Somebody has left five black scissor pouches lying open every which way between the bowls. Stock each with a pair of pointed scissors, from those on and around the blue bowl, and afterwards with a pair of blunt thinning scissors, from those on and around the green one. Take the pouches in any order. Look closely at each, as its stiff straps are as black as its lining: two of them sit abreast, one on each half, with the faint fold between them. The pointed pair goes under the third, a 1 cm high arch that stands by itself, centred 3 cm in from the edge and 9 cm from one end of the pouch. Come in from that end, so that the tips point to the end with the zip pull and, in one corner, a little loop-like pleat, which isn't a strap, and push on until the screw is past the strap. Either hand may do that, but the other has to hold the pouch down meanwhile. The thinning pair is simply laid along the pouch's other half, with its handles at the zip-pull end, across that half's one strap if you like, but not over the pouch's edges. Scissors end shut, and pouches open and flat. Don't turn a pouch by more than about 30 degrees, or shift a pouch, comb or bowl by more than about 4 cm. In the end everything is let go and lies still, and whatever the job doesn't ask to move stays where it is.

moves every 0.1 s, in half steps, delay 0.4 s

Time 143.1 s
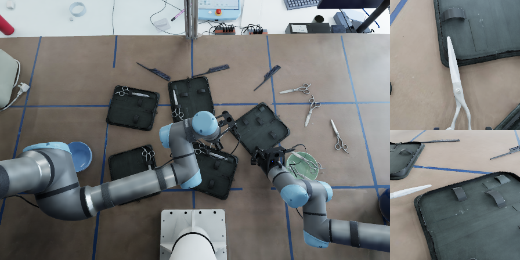C573 R572758311481569569597502525000 L528753319519598510548500412056

R502504498 L506498500
R502504498
R502504498
R502504498
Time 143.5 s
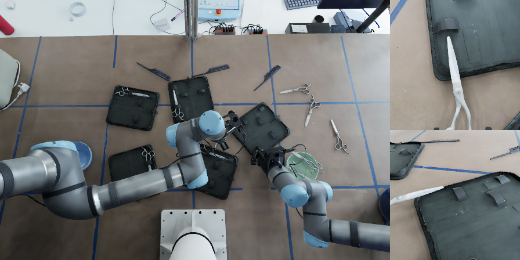C573 R572758311481569569597502525000 L531753319519598510548500412056

R502504498
R502504498
R502504498
R502504498
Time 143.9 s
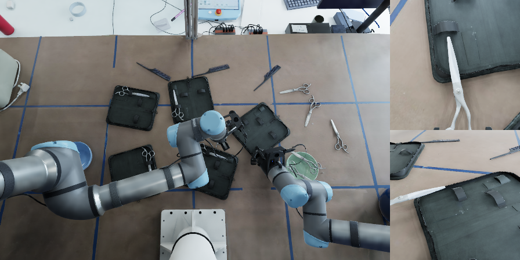C573 R572758311481569569597502525000 L532753319520598510548499412056

R502504498
R502504498500498496500 L500504504498502504490
R502504498 L502508510494502508490
R502504498 L504512510492502510490
R502504498 L506514512490502512490
R502504498 L506512512492500512490
R502504498 L506512510492500510490
R502504498 L506508510494500508490
R502504498 L508508512496500506490
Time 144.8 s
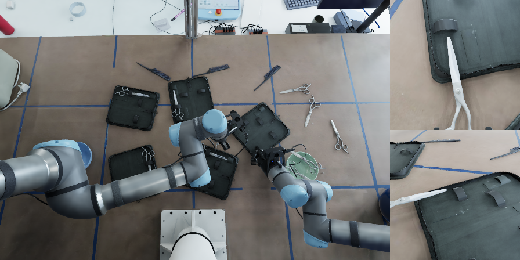C573 R572759311481569569597501525000 L532754320516598508547499412056

R502504498 L510506512
R502504498 L512504514
R502504498 L516502516500500500490
R502504498 L518502518
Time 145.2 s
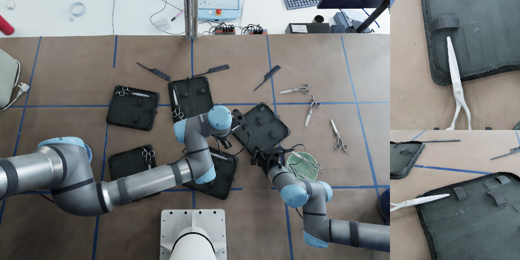C573 R572759311481569569597501525000 L533756321512599505547498412056

R502504498 L522502522502500496490
R502504498 L526502523
R502504498 L529502525
R502504498 L531502527
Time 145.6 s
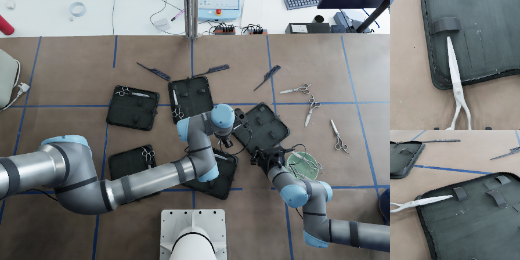C573 R572759311481569569597501525000 L534757322511599504547498412056

R502504498 L533502529502500496490
R502504498 L533502529
R502504498 L533502529
R502504498 L533502529502500496490
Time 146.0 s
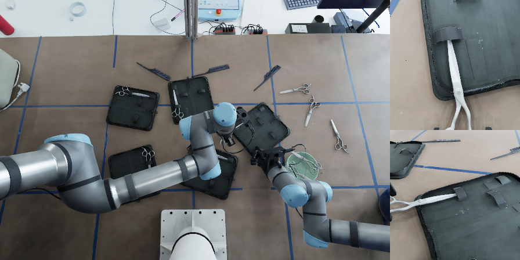C573 R572759311481569569597501525000 L537757324512599505547498411056

R502504498 L533502529
R502504498 L533502529
R502504498 L533502529
R502504498 L533502527
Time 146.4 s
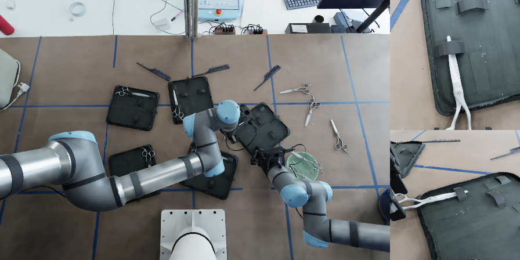C573 R572759311481569569597501525000 L541758327514599505546498411056

R502504498 L524502522
R502504498 L522500522502500498490
R502504498 L520500520
R502504498 L516500518
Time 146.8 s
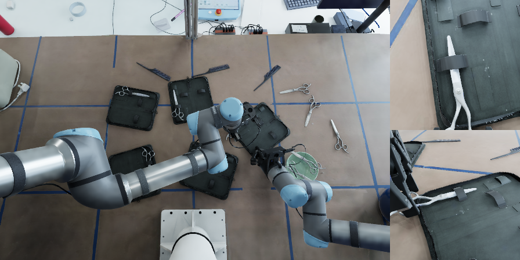C573 R572759311481569569597501525000 L544758330514599506546498411056

R502504498 L516498518
R502504498 L516498518
R502504498 L516498518
R502504498 L516498518
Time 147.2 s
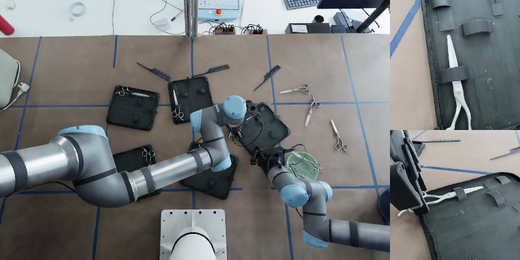C573 R572759311481569569597501525000 L548759332515599506546498411056

R502504498 L516498518
R502504498 L516496516
R502504498 L514496516
R502504498 L512496514
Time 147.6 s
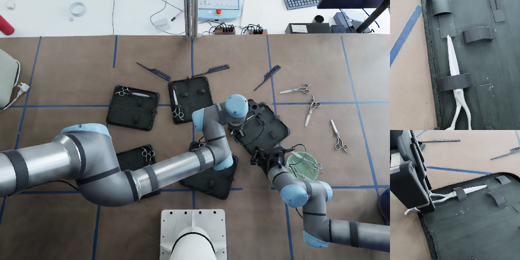C573 R572759311481569569597501525000 L549759334515599506546499411056

R502504498 L510496512
R502504498 L510496512
R502504498 L510496512
R502504498 L510498510
